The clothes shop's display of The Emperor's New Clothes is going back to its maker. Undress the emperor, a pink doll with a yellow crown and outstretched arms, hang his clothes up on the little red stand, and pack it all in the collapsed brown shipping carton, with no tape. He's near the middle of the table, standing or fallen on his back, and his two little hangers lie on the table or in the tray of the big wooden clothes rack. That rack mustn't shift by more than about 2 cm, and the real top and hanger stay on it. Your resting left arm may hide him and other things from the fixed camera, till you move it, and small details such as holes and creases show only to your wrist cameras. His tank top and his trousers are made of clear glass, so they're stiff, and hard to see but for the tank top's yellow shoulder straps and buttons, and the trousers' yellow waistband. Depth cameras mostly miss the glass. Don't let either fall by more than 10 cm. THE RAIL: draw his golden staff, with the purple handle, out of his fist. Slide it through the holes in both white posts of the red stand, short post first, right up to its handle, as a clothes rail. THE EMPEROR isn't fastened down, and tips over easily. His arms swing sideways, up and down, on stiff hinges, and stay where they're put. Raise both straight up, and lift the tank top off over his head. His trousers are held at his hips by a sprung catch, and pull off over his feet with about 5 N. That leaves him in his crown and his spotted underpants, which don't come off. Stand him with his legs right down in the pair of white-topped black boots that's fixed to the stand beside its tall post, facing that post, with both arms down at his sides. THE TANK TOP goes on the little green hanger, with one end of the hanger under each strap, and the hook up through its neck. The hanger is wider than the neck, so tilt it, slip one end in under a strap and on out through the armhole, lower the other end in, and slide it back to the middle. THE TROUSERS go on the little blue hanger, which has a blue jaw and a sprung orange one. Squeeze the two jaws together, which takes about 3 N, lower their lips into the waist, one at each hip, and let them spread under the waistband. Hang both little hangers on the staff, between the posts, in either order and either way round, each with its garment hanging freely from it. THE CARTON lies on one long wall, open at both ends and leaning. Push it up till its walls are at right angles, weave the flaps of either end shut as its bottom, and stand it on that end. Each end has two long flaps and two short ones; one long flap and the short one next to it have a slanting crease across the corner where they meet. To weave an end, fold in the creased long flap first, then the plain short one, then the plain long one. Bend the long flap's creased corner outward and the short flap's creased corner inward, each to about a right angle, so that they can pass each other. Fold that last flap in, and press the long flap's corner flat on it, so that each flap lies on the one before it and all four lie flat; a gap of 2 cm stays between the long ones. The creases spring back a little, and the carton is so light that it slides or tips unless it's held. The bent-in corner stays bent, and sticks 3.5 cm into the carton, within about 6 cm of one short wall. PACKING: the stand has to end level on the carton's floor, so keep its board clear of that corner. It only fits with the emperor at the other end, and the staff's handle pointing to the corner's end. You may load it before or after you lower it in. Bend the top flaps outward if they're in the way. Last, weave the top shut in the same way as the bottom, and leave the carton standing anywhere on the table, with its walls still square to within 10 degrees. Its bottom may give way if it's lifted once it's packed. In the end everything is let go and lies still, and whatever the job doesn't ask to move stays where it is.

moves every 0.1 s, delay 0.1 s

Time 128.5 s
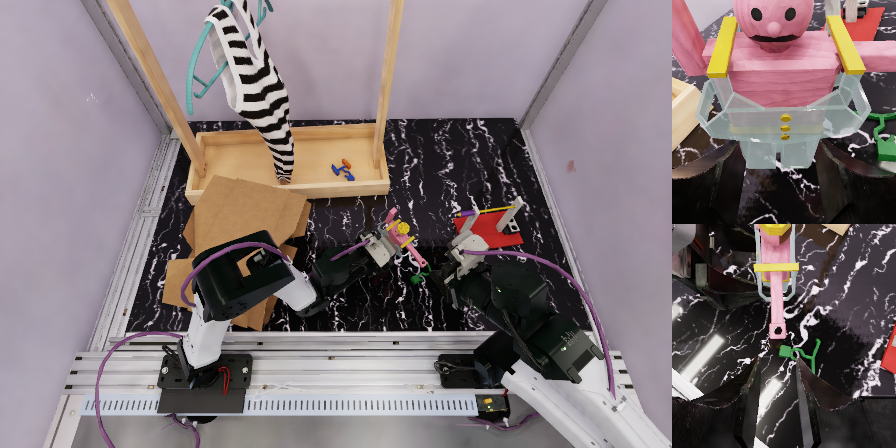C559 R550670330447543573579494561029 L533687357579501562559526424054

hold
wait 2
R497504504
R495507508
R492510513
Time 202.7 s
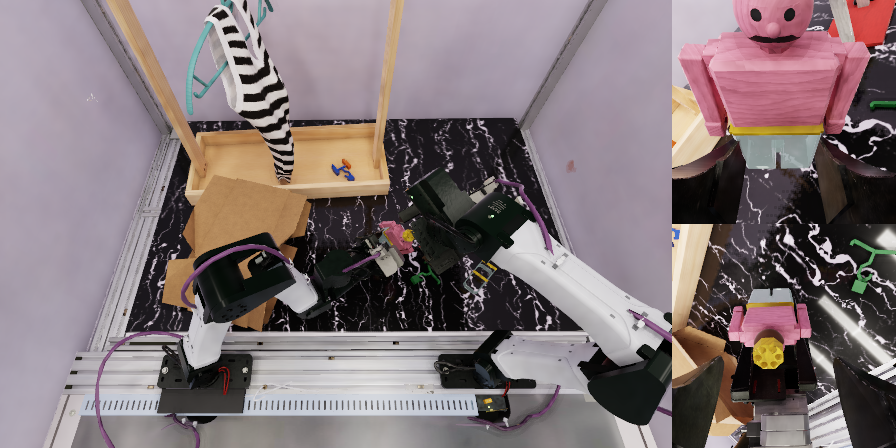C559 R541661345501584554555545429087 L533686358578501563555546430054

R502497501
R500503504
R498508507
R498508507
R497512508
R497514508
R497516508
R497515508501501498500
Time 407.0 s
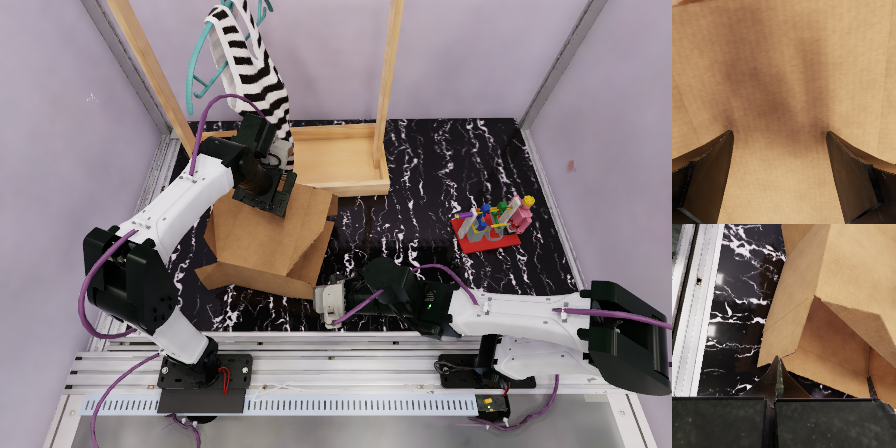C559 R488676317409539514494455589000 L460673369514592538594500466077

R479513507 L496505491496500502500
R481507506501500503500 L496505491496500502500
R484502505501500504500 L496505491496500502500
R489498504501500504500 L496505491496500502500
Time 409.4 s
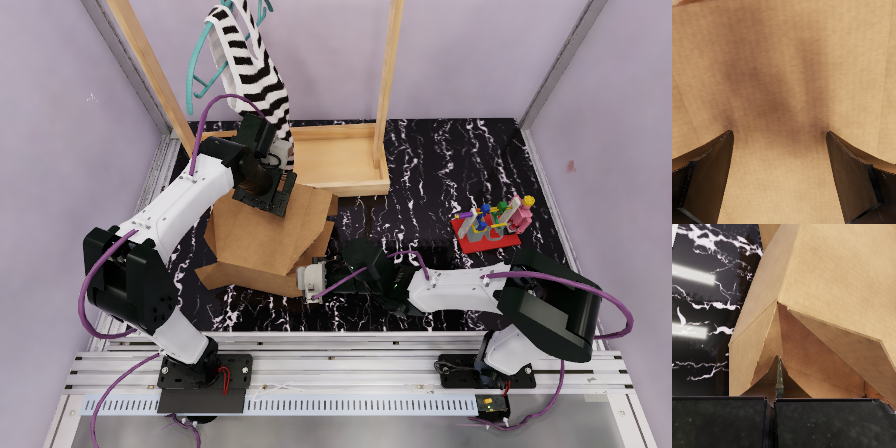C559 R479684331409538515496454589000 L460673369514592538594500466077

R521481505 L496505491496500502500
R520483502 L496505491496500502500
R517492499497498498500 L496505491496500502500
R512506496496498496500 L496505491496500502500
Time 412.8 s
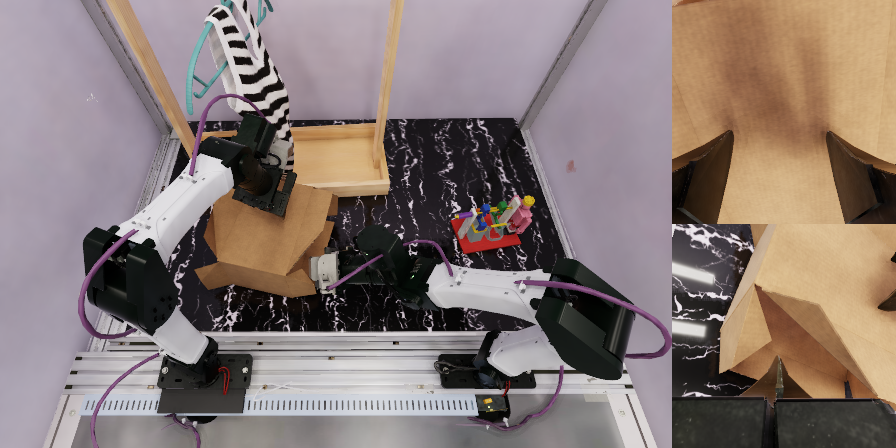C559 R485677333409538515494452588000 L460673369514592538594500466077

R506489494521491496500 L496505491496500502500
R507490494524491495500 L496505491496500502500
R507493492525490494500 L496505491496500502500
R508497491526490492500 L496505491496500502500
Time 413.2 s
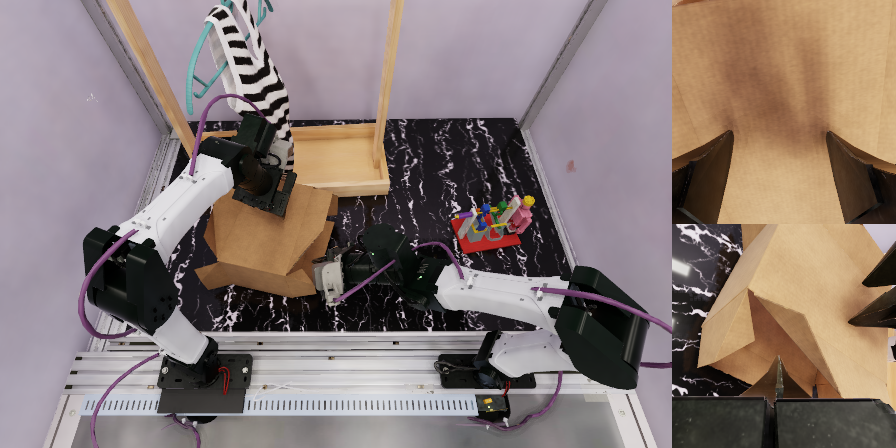C559 R487671333408535515488436576000 L460673369514592538594500466077

R508499492526490492500 L496505491496500502500
R509499493526491492500 L496505491496500502500
R509499493526491492500 L496505491496500502500
R508498493527491491500 L496505491496500502500
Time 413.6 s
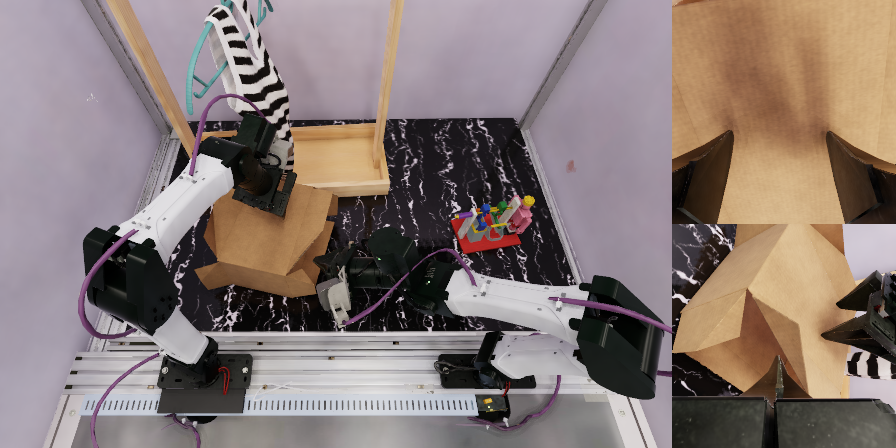C559 R488666331407535515479420556000 L460673369514592538594500466077

R508498493527490491500 L496505491496500502500
R508498493527490491500 L496505491496500502500
R508499494526491492500 L496505491496500502500
R507499494526491492500 L496505491496500502500
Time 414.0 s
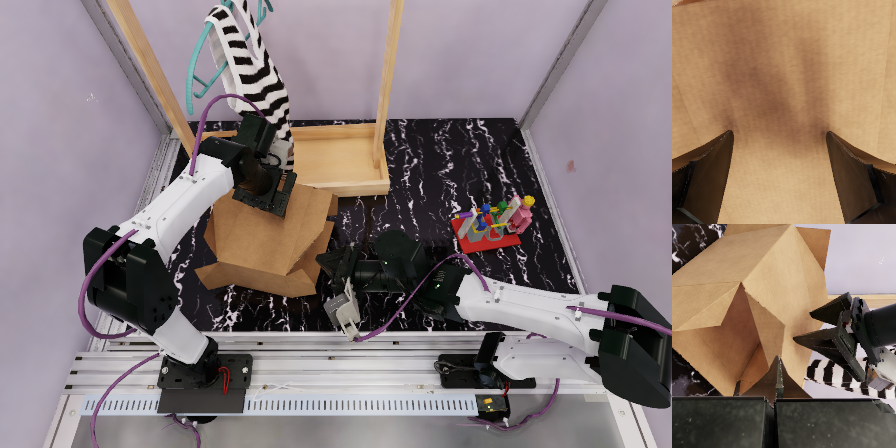C559 R490662330408535515471410531000 L460673369514592538594500466077

R498506500521493492500 L496505491496500502500
R490512507515495493500 L496505491496500502500
R487516510509497494500 L496505491496500502500
R486513511505499496500 L496505491496500502500
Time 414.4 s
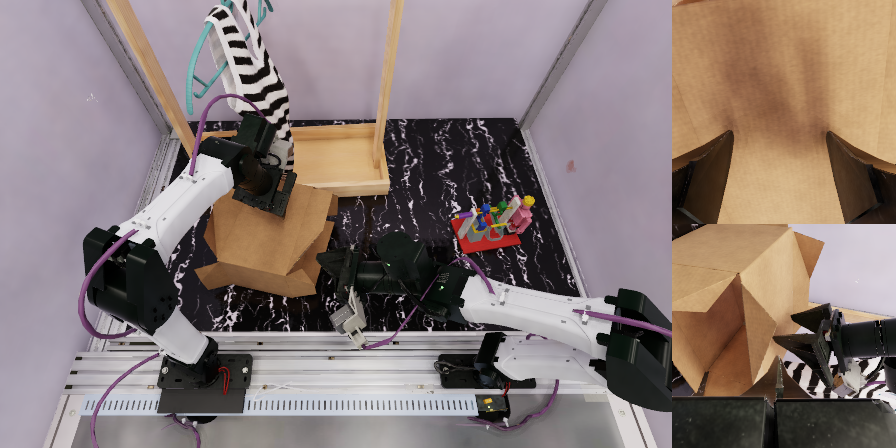C559 R490662330409538515464407511000 L460673369514592538594500466077

R489499508504499501500 L496505491496500502500
R491490506504500504500 L496505491496500502500
R490491507503500504500 L496505491496500502500
R488494509502500503500 L496505491496500502500
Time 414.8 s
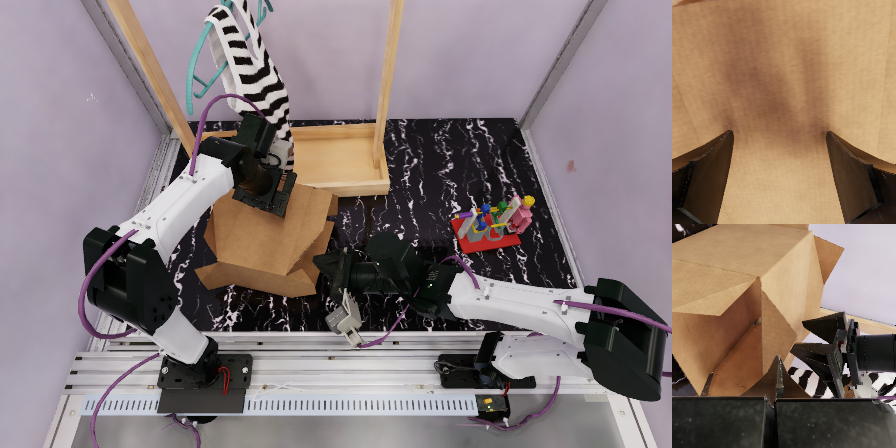C559 R488666331410541514460409509000 L460673369514592538594500466077

R486497512 L496505491496500502500
R484498513 L496505491496500502500
R484498513 L496505491496500502500
R483497512501500503500 L496505491496500502500
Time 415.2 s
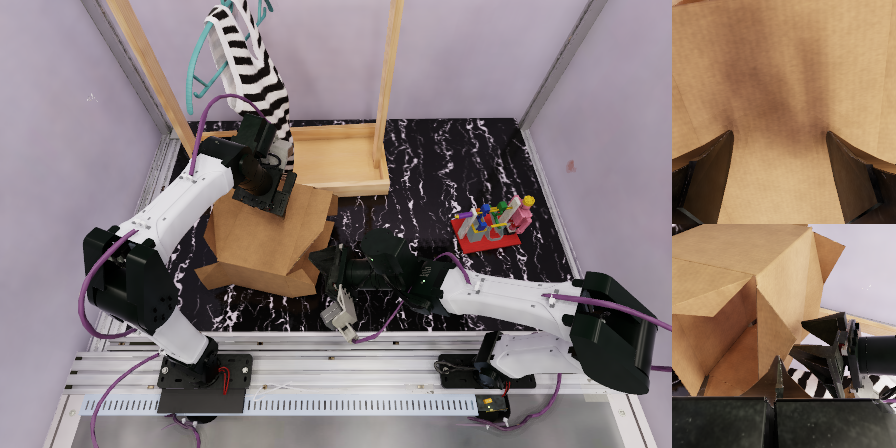C559 R485667333410541515460409508000 L460673369514592538594500466077

R483497512501500503500 L496505491496500502500
R483497512501500503500 L496505491496500502500
R483497513502500503500 L496505491496500502500
R483497514502500504500 L496505491496500502500
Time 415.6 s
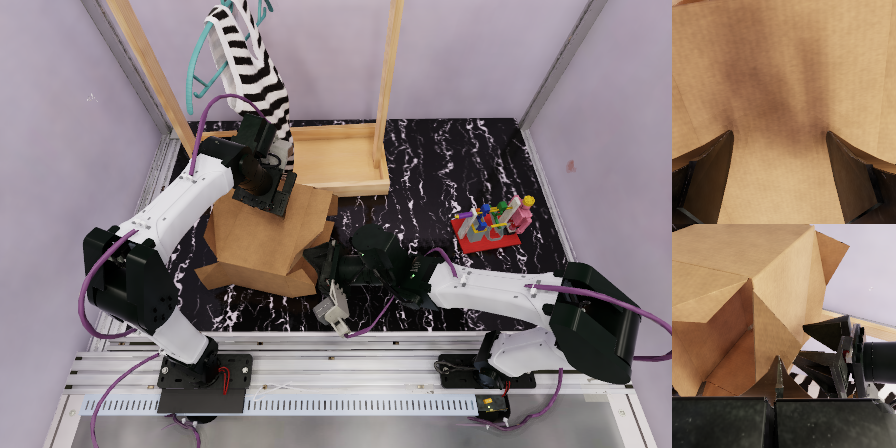C559 R482668336410541514460409509000 L460673369514592538594500466077

R483497514502500503500 L496505491496500502500
R483498514502500503500 L496505491496500502500
R485497513502501503500 L496505491496500502500
R486497512502501503500 L496505491496500502500
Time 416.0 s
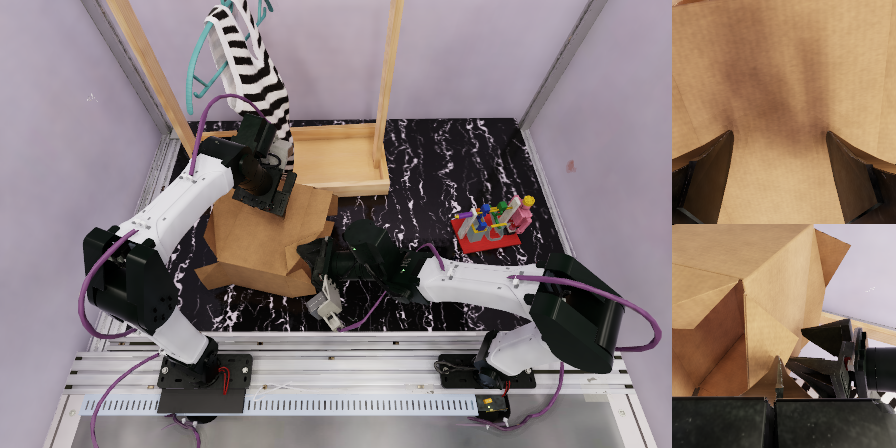C559 R478669339410541514460409508000 L460673369514592538594500466077

R490499510 L496505491496500502500
R493499508 L496505491496500502500
R500498503 L496505491496500502500
R505496498 L496505491496500502500
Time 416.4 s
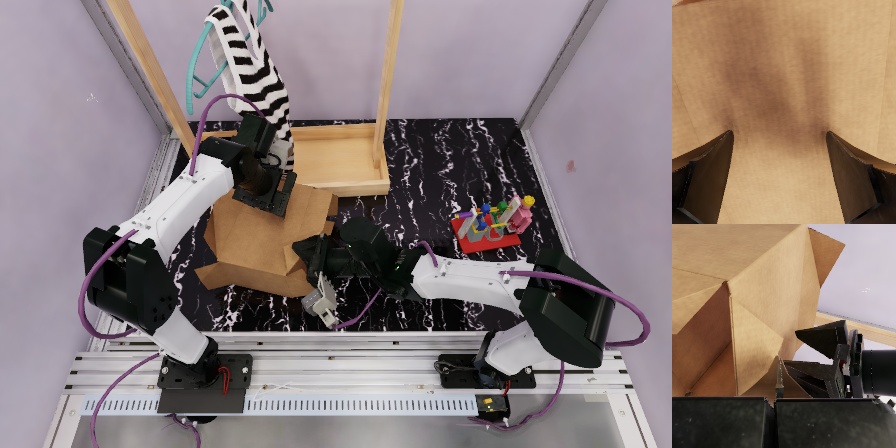C559 R476668340409539514461408507000 L460673369514592538594500466077

R512493492 L496505491496500502500
R517490487 L496505491496500502500
R520493484 L496505491496500502500
R515500488 L496505491496500502500
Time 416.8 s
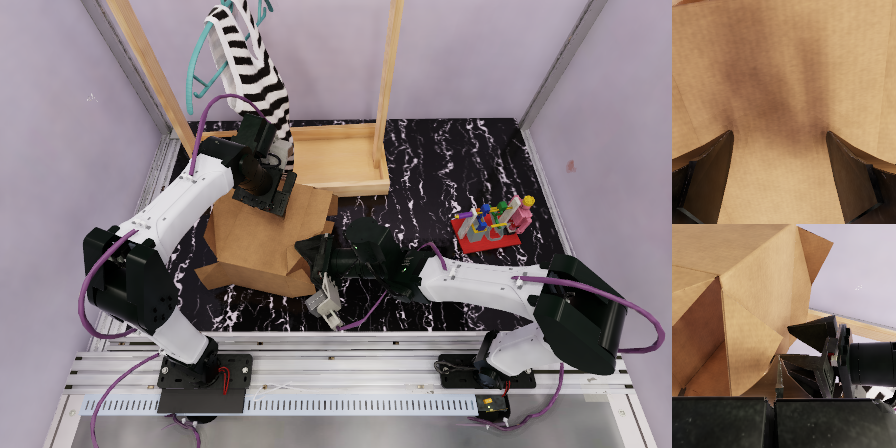C559 R479664338408536515464407506000 L460673369514592538594500466077

R513507490498501497500 L496505491496500502500
R511512490497501496500 L496505491496500502500
R512512489497501496500 L496505491496500502500
R511509489498501497500 L496505491496500502500
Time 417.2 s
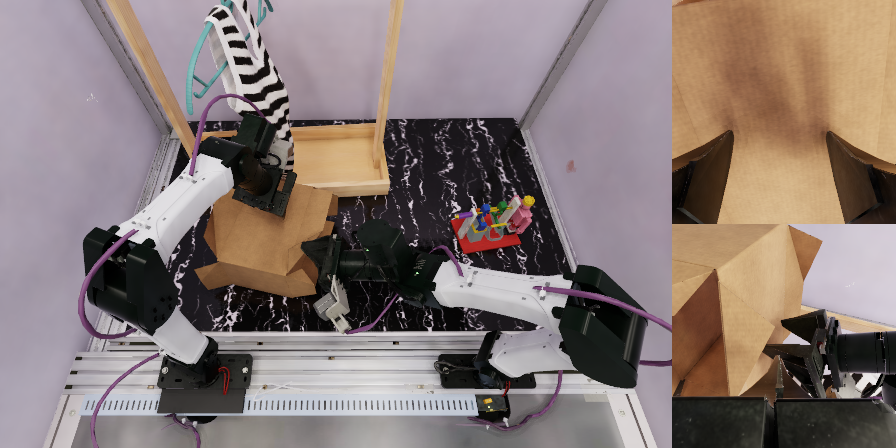C559 R482661337408536515465407505000 L460673369514592538594500466077

R510508490498501497500 L496505491496500502500
R507509491498501497500 L496505491496500502500
R508511492497502497500 L496505491496500502500
R508511491497502497500 L496505491496500502500
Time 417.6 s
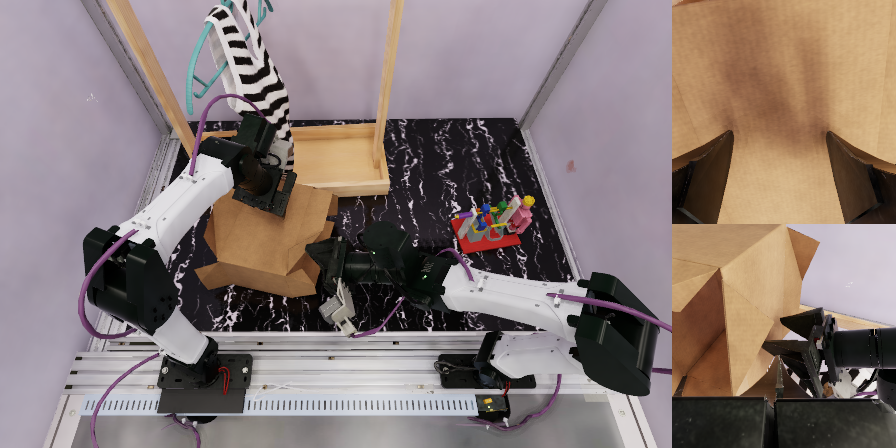C559 R484660335408535515465406505000 L460673369514592538594500466077

R507511492497502497500 L496505491496500502500
R505510494497501497500 L496505491496500502500
R504511496497501497500 L496505491496500502500
R503513496497502497500 L496505491496500502500
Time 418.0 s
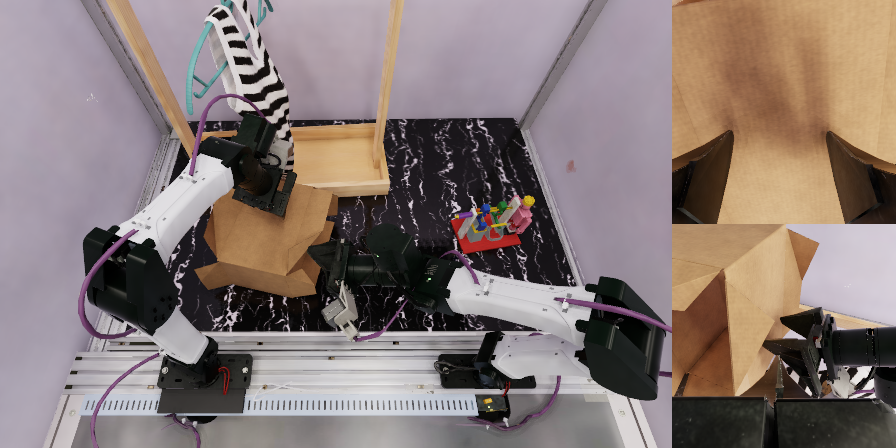C559 R486660333408536515465407504000 L460673369514592538594500466077

R503512497497501498500 L496505491496500502500
R502511497497501498500 L496505491496500502500
R502511497497501498500 L496505491496500502500
R502510497497501498500 L496505491496500502500
R502510497497501498500 L496505491496500502500
R502510497497501498500 L496505491496500502500
R502510497497501498500 L496505491496500502500
R502510497497501498500 L496505491496500502500
R502510497498501498500 L496505491496500502500
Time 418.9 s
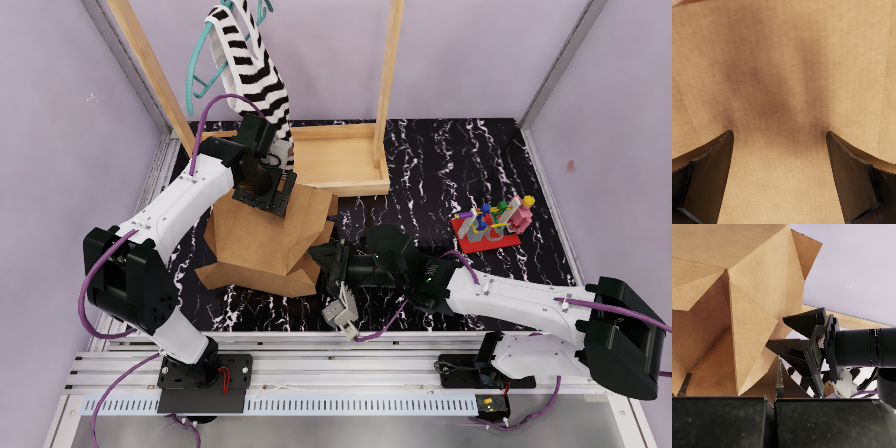C559 R486660333408537515464407505000 L460673369514592538594500466077

R502509497 L496505491496500502500
R501505498 L496505491496500502500
R501502500 L496505491496500502500
R500502500 L496505491496500502500
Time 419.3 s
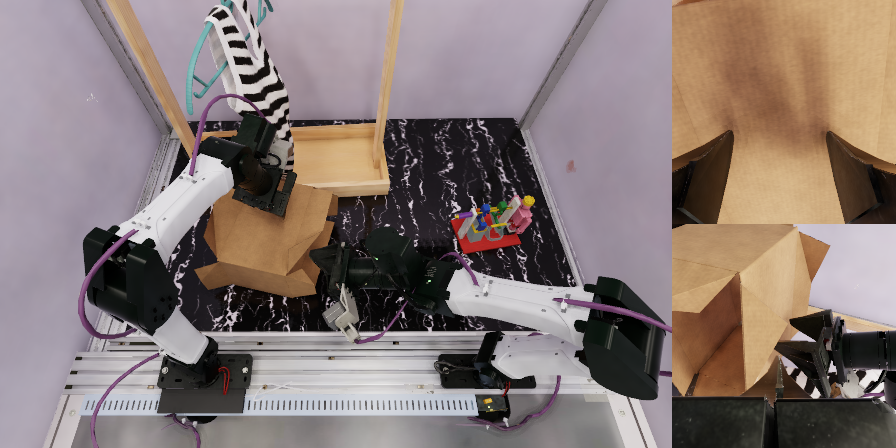C559 R486662332409538515462408506000 L460673369514592538594500466077

L496505491496500502500
L496505491496500502500
L496505491496500502500
L496505491496500502500
L496505491496500502500
L496505491496500502500
L496505491496500502500
L496505491496500502500
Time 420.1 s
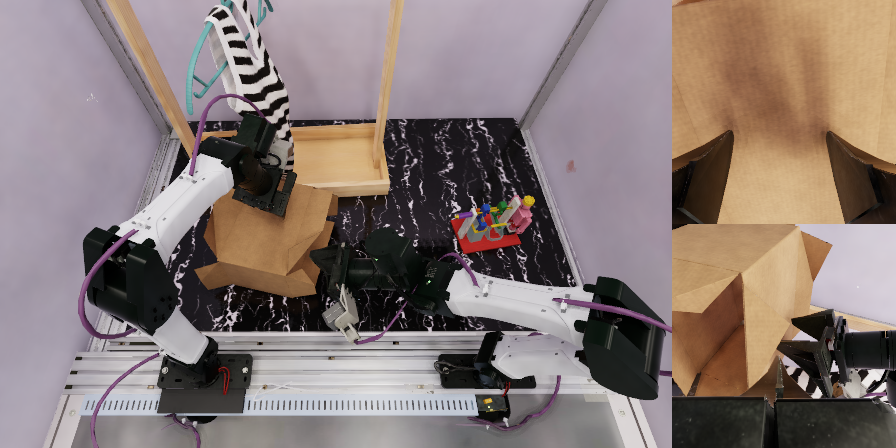C559 R487663332409539515462408507000 L460673369514592538594500466077

L496505491496500502500
R501499504498501502500 L496505491496500502500
R503499509496502503500 L496505491496500502500
R508498521491504507500 L496505491496500502500
R511496532487506511500 L496505491496500502500
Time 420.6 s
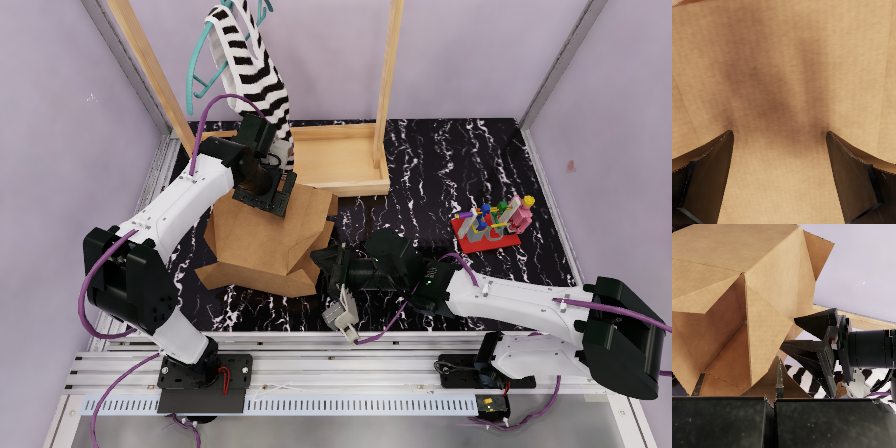C559 R487663332409539516462408508000 L460673369514592538594500466077

R514495541483507514500 L496505491496500502500
R513495541481506516500 L496505491496500502500
R512493539481505518500 L496505491496500502500
R511491538481505519500 L495505491496500502500
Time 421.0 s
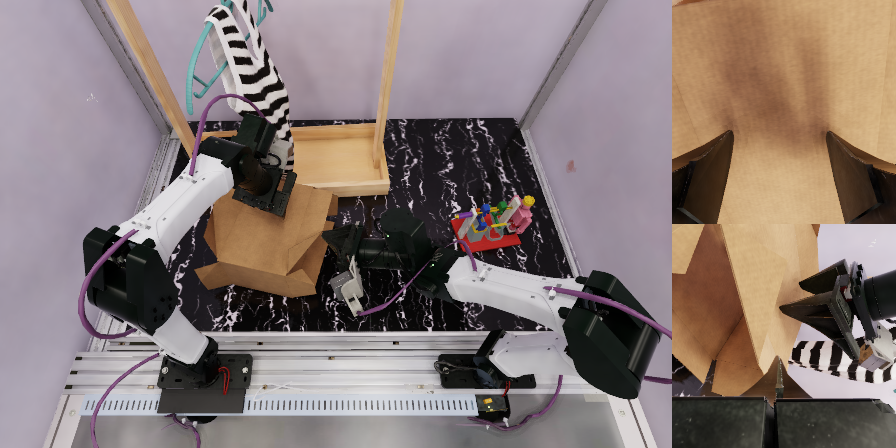C559 R493664346408532521474407528000 L460673369514592538594500466077

R511489538481504519500 L496505491496500502500
R511489539481504519500 L496505491496500502500
R498490531486502516500 L496505491496500502500
R484488524491501513500 L496505491496500502500
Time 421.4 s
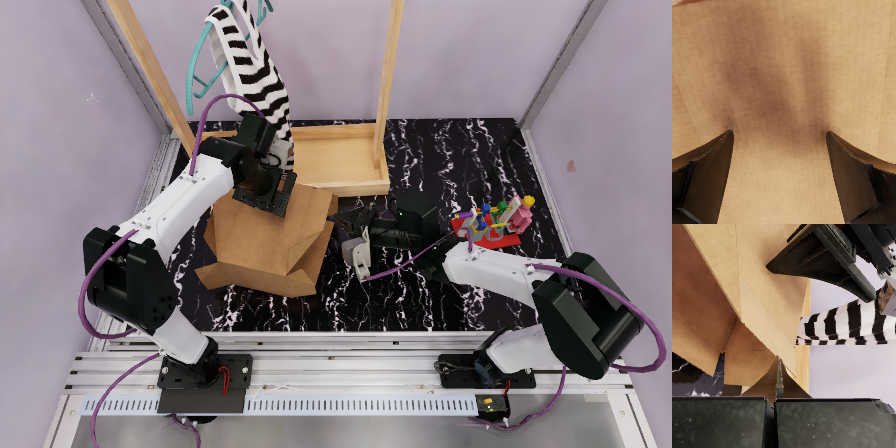C559 R498666359406524525491413549000 L460673369514592538594500466077

R472486515497498510500 L496505491496500502500
R467485511501498508500 L496505491496500502500
R472485509503498506500 L496505491496500502500
R479487509504500504500 L496505491496500502500
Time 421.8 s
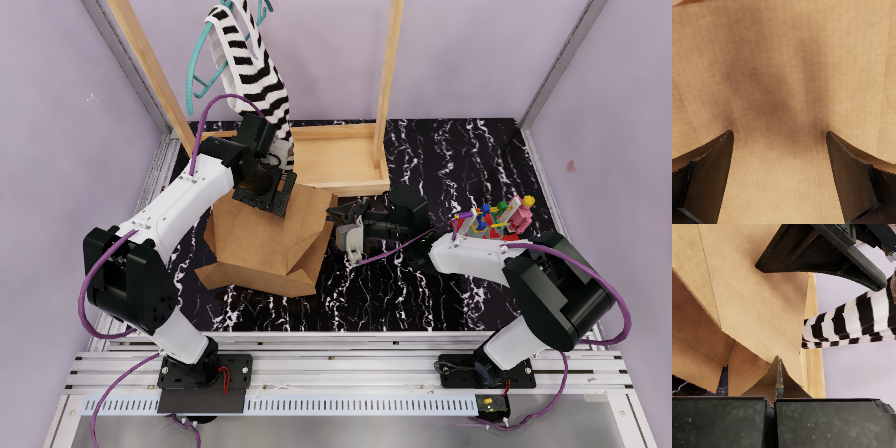C559 R494668363405520523496417556000 L460673369513592538594500466077

R484494506503499503500 L497506491495501501500
R489501503503498503500 L498506490495501501500
R492510501502498503500 L499506490495501501500
R495518500502498502500 L499506490495501500500
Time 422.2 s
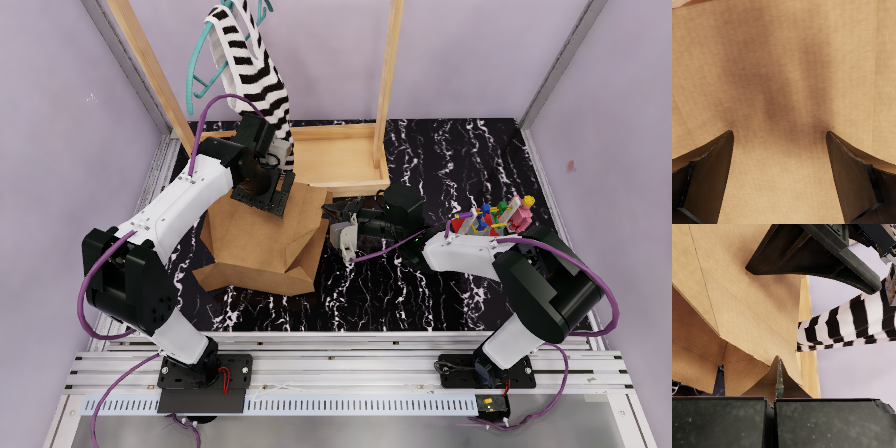C559 R491667365405517525499416554000 L459672369511591539594502467077

R497526498 L500506490495501500500
R499531496 L500506490495501500500
R496527498 L500506490495501500500
R493524499 L500506490495501500500
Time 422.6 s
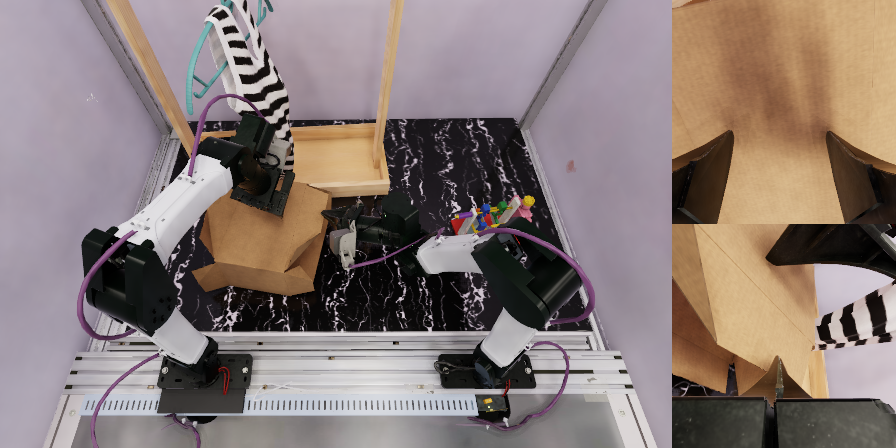C559 R490675365405517525499416554000 L459672369511591539594502467077

R487521501 L500506490495501500500
R482520502 L500506490495501500500
R478514504 L500506490495501500500
R475506507 L500506490495501500500
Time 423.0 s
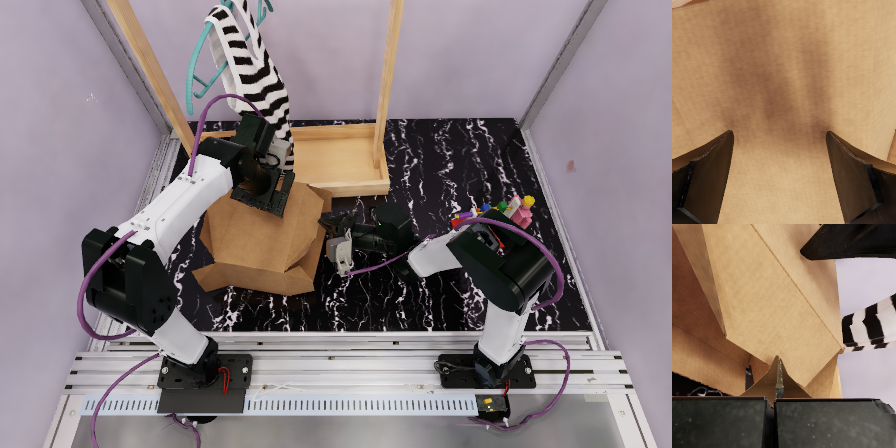C559 R487684364404518524498416554000 L459672369511591539594502467077

R476496510503500503500 L500506490495501500500
R479489510504500503500 L500506490495501500500
R485487509504500504500 L500506490495501500500
R489485509504500504500 L500506490495501500500
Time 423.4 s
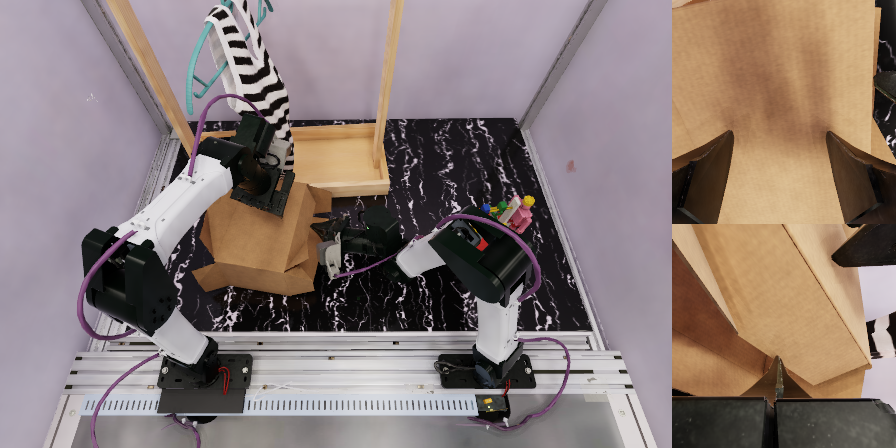C559 R483688365405519523497417556000 L459672369511591539594502467077

R497488506503500503500 L500506490495501500500
R503490505503500503500 L500506490495501500500
R511490503503500503500 L500506490495501500500
R518491501503499503500 L500506490495501500500
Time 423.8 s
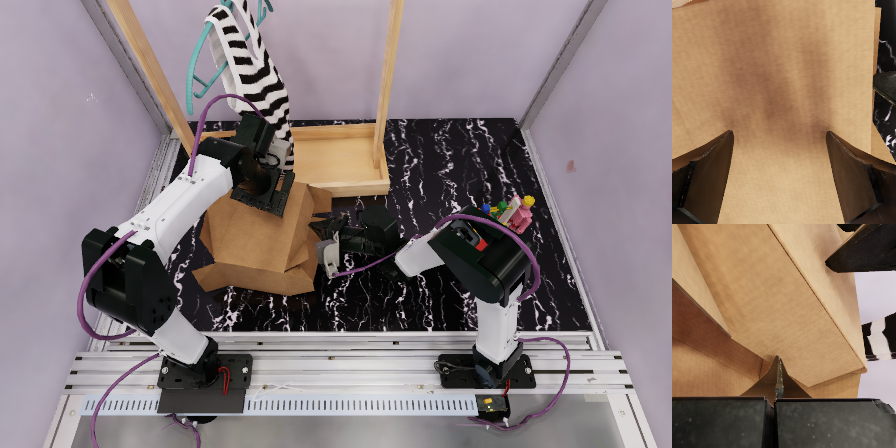C559 R482687365405519523497417555000 L459672369511591539594502467077

R521491499503499503500 L500506490495501500500
R515485502504499503500 L500506490495501500500
R511479502506499504500 L500506490495501500500
R508478502506498505500 L500506490495501500500
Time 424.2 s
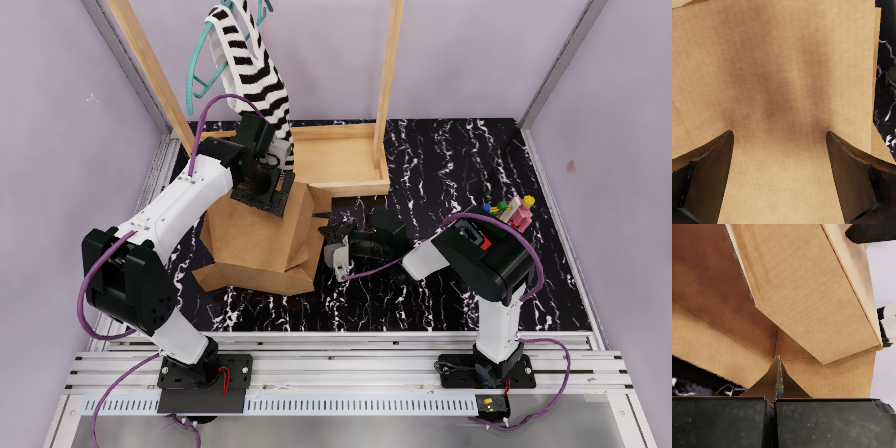C559 R488691364405521524496418558000 L459672369511591539594502467077

R511482501506498504500 L500506490495501500500
R511484502505499503500 L500506490495501500500
R510483502505499503500 L500506490495501500500
R508482502506498503500 L500506490495501500500
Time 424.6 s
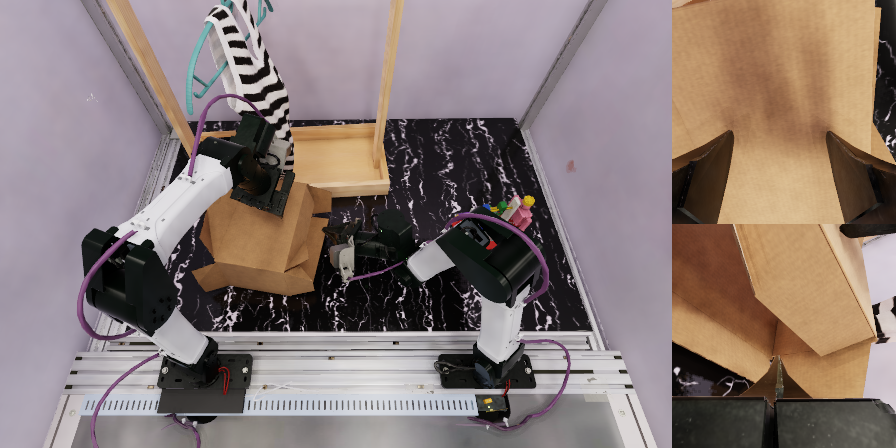C559 R490690363405520524497418557000 L459672369511591539594502467077

R509482502506498504500 L500506490495501500500
R507484503506498503500 L500506490495501500500
R504485502506499503500 L500506490495501500500
R501483503506499503500 L500506490495501500500
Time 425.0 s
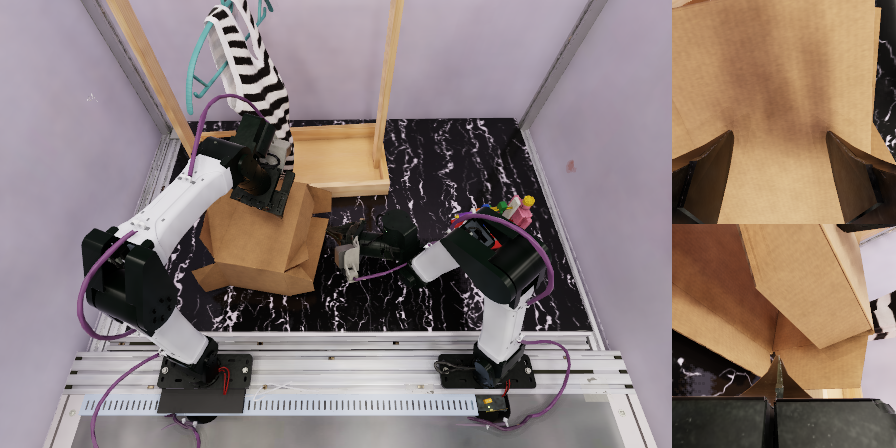C559 R493690363405519523497418558000 L459672369511591539594502467077

R501483503506499503500 L500506490495501500500
R501484504506499503500 L500506490495501500500
R501484503506499503500 L500506490495501500500
R501484503506499503500 L500506490495501500500
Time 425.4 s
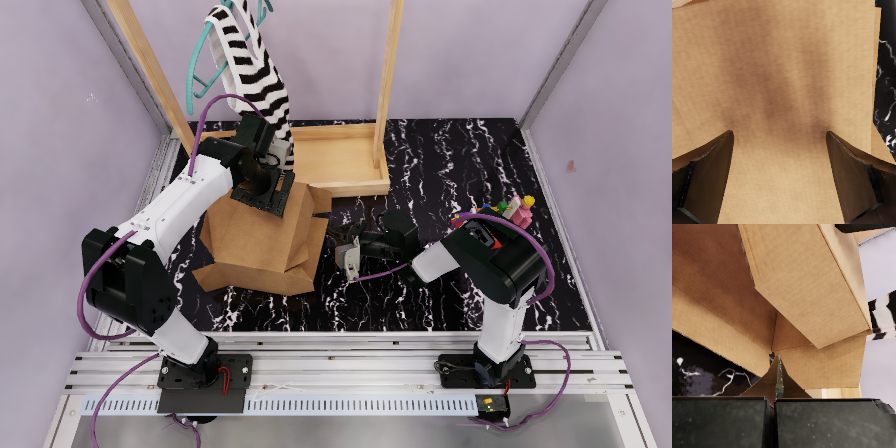C559 R493689363405519523498418557000 L459672369511591539594502467077

R501485503506499502500 L500506490495501500500
R501485503506499502500 L500506490495501500500
R501485504505499502500 L500506490495501500500
R501485503505499502500 L500506490495501500500
R501486503505499502500 L500506490495501500500
R501486503505499502500 L500506490495501500500
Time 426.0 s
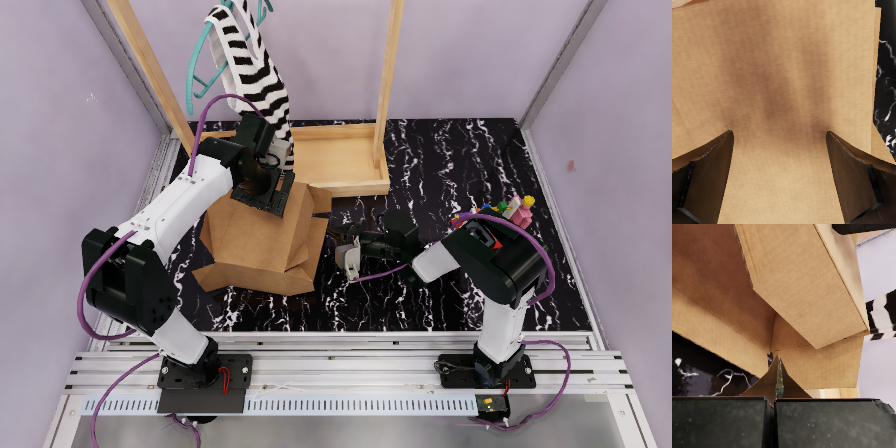C559 R493689363405518523498418557000 L459672369511591539594502467077

R501487503505499502500 L500506490495501500500
R501487503505499502500 L500506490495501500500
R501487503505499502500 L500506490495501500500
R501487503505499502500 L500506490495501500500
R501487503505499502500 L500506490495501500500
R501488503505499502500 L500506490495501500500
R501490503504499502500 L500506490495501500500
R500494502503499501500 L500506490495501500500
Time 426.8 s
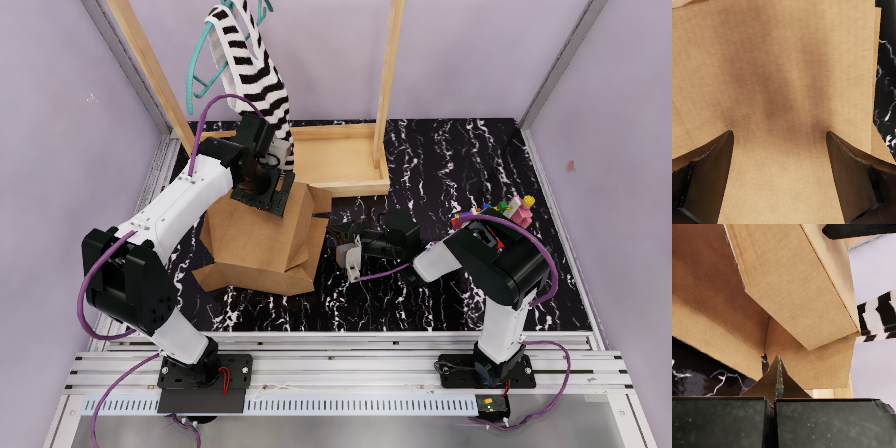C559 R493687363404517523499416555000 L459672369511591539594502467077

R500497501 L500506490495501500500
R500497501 L500506490495501500500
R500498502 L500506490495501500500
R500498502 L500506490495501500500
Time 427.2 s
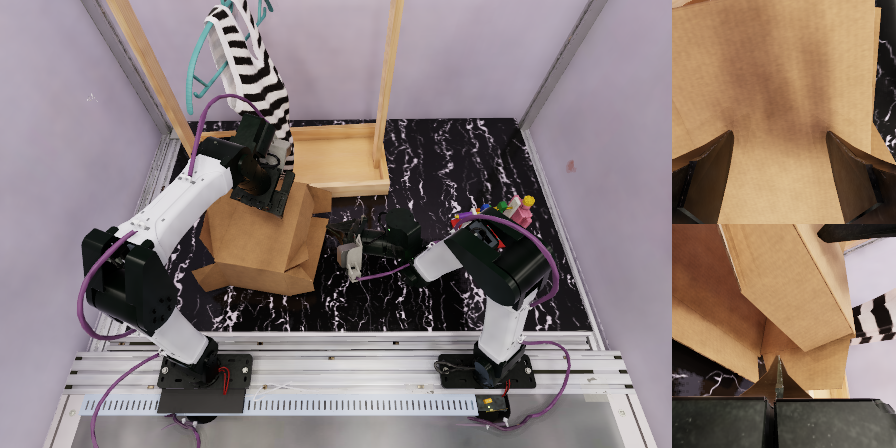C559 R493686363404516523499416554000 L459672369511591539594502467077

R503498502499501501500 L500506490495501500500
R506498502496501501500 L500506490495501500500
R514499503489502503500 L500506490495501500500
R520500503482503504500 L500506490495501500500
R523504505476503506500 L500506490495501500500
R522507505471503506500 L500506490495501500500
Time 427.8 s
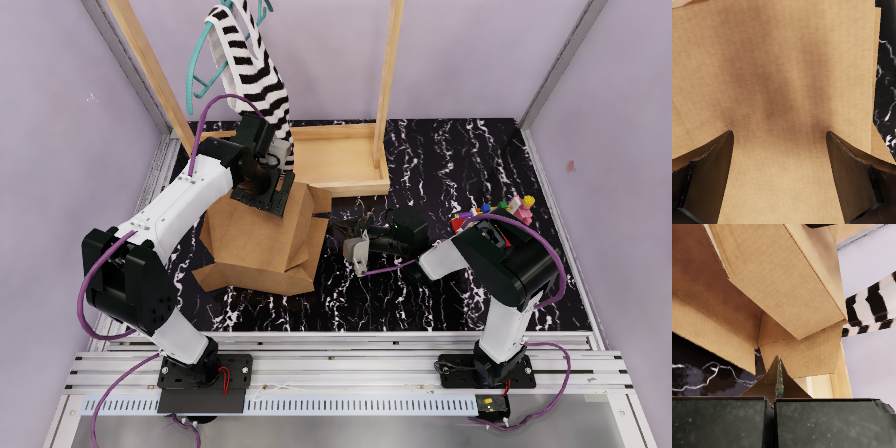C559 R497684365404514525503419559000 L459672369511591539594502467077

R518510507468502506500 L500506490495501500500
R515511509467502506500 L500506490495501500500
R510509514467502507500 L500506490495501500500
R507505520467502507500 L500506490495501500500
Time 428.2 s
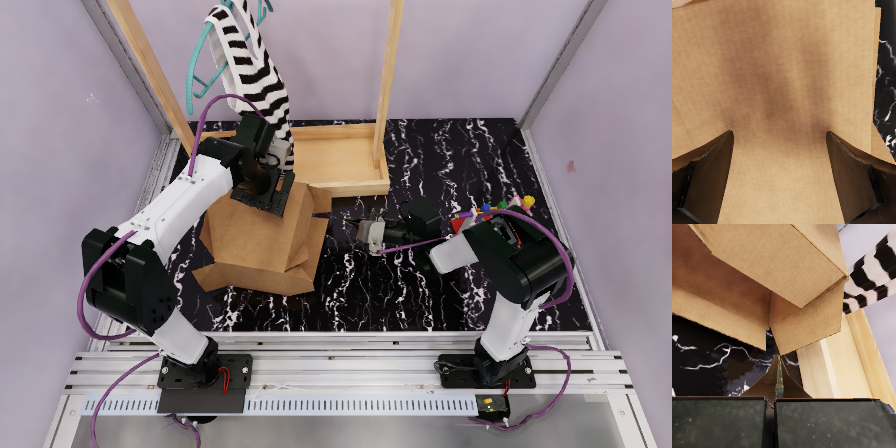C559 R504685368404514525511436576000 L459672369511591539594502467077

R504507525467502507500 L500506490495501500500
R503514526464502506500 L500506490495501500500
R500521528462502506500 L500506490495501500500
R498522529462502505500 L500506490495501500500
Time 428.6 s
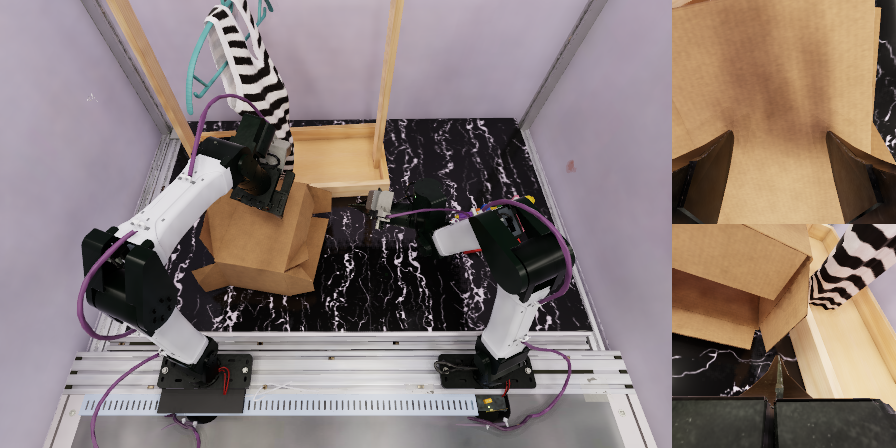C559 R506682376404511525517453586000 L459672369511591539594502467077

R494520535463502506500 L500506490495501500500
R492518538463502506500 L500506490495501500500
R493518526470501504500 L500506490495501500500
R487518517475501502500 L500506490495501500500
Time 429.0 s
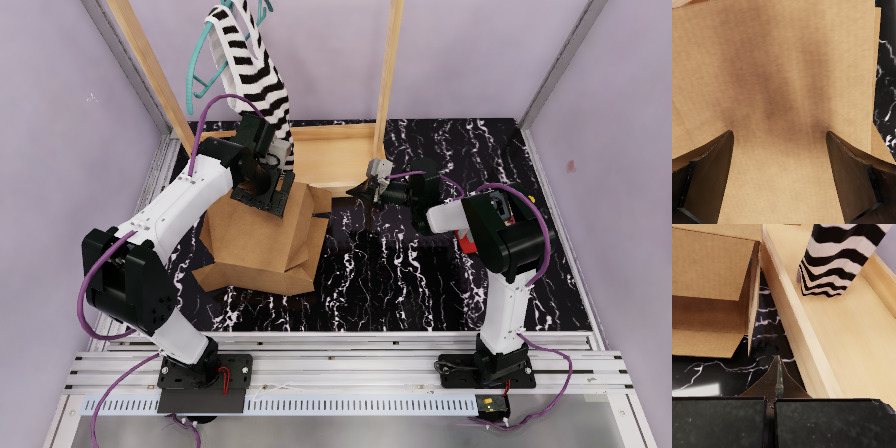C559 R505683388404511525522479595000 L459672369511591539594502467077

R480517509480500501500 L500506490495501500500
R471514508485500500500 L500506490495501500500
R466514507489500499500 L500506490495501500500
R471516502490500498500 L500506490495501500500
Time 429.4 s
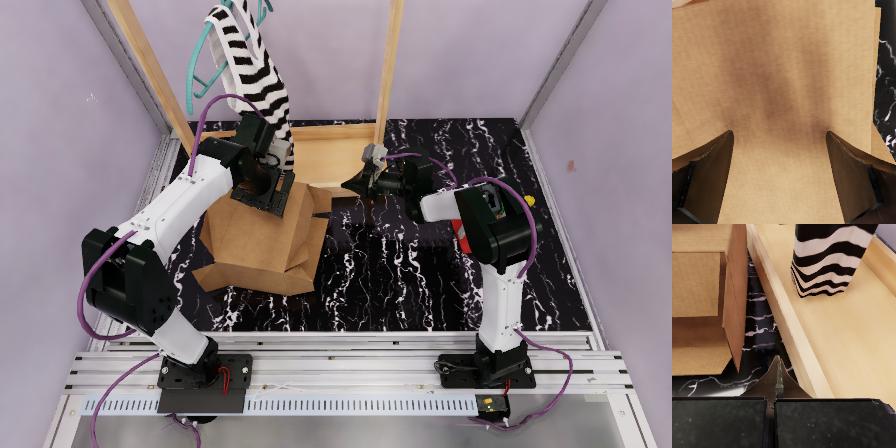C559 R502684394404512524523494597000 L459672369511591539594502467077

R477516503492501498500 L500506490495501500500
R486516498493502498500 L500506490495501500500
R490515493493503498500 L500506490495501500500
R488514484494502498500 L500506490495501500500
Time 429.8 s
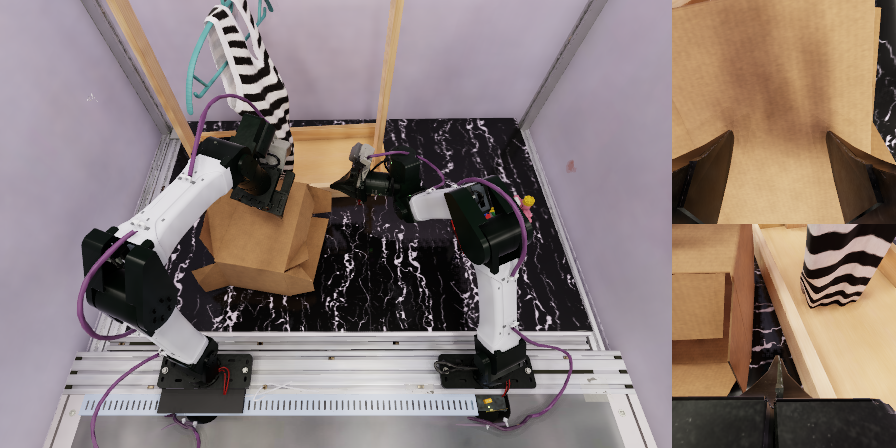C559 R494684393403512522522497598000 L459672369511591539594502467077

R488514476494502498500 L500506490495501500500
R487508472496502499500 L500506490495501500500
R486498474 L500506490495501500500
R481489479 L500506490495501500500
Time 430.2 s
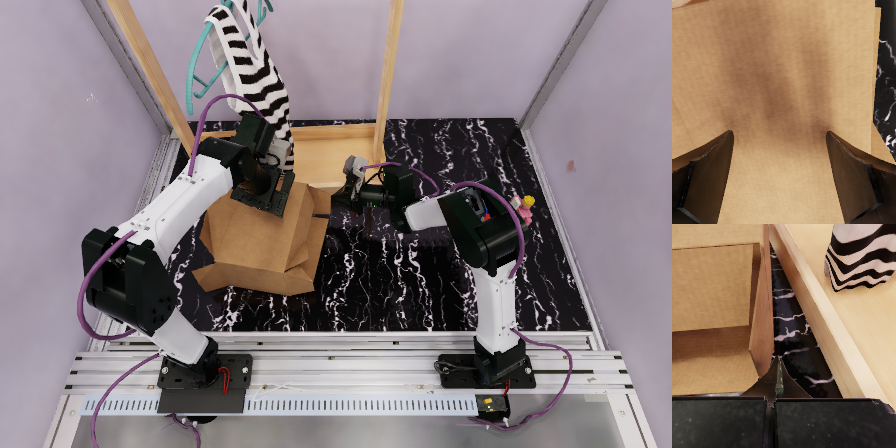C559 R492690386404517521522503597000 L459672369511591539594502467077

R476487482 L500506490495501500500
R472490488 L500506490495501500500
R471492492 L500506490495501500500
R474493495 L500506490495501500500
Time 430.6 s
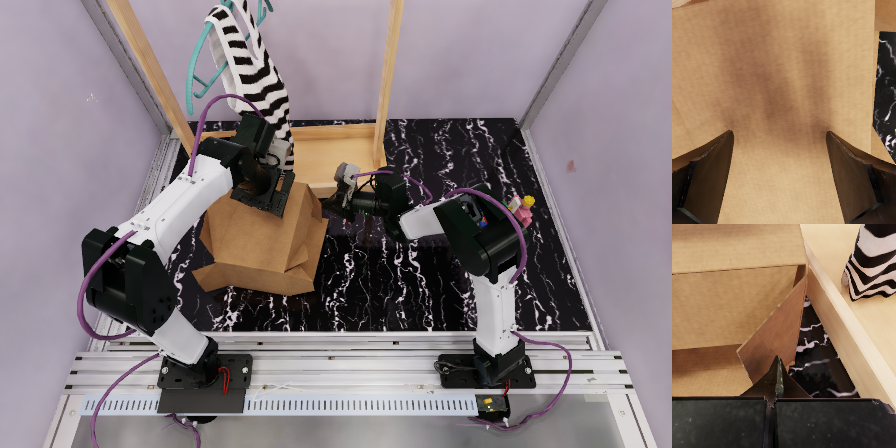C559 R487689381404517523524501597000 L459672369511591539594502467077

R475493496 L500506490495501500500
R479492499 L500506490495501500500
R483493500 L500506490495501500500
R492495500 L500506490495501500500
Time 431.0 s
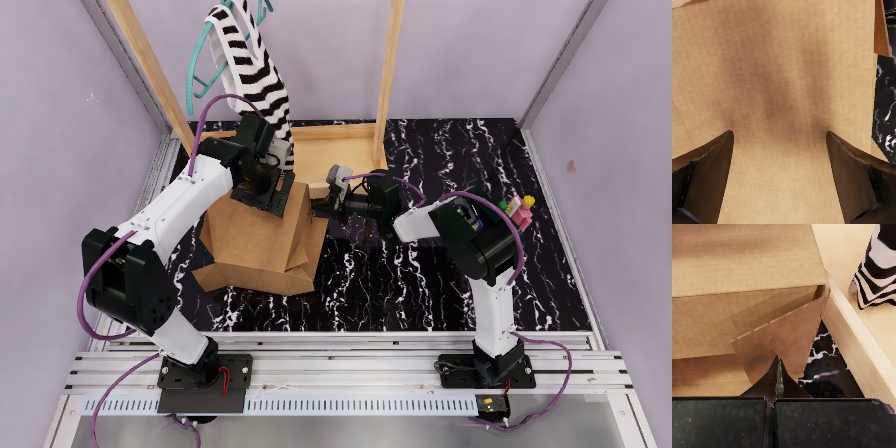C559 R483688379404516524524501597000 L459672369511591539594502467077

R500497499 L500506490495501500500
R508498497 L500506490495501500500
R514498495 L500506490495501500500
R518497492 L500506490495501500500
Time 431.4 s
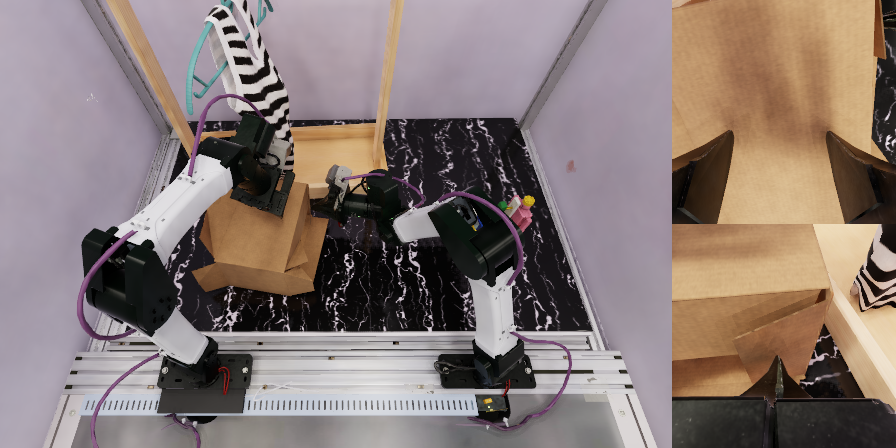C559 R483689378404517523524501597000 L459672369511591539594502467077

R514493497 L500506490495501500500
R511490499 L500506490495501500500
R508491498 L500506490495501500500
R509494497 L500506490495501500500
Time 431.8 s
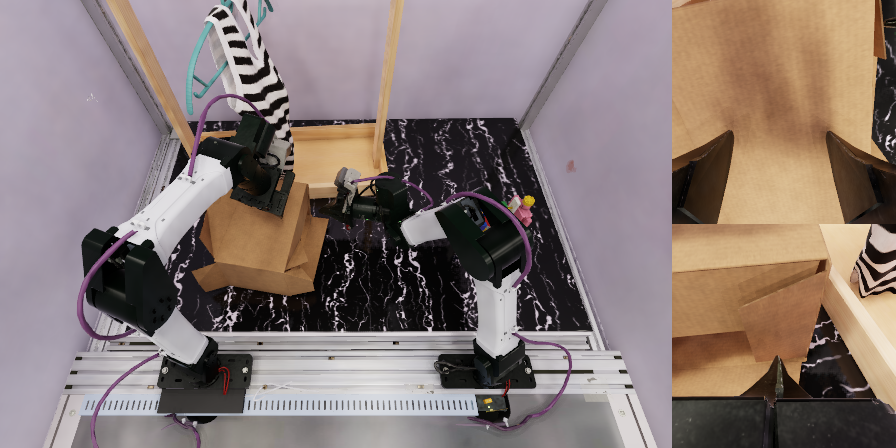C559 R488689377404517523524502597000 L459672369511591539594502467077

R510495498 L500506490495501500500
R509494499 L500506490495501500500
R508494498 L500506490495501500500
R508495498 L500506490495501500500
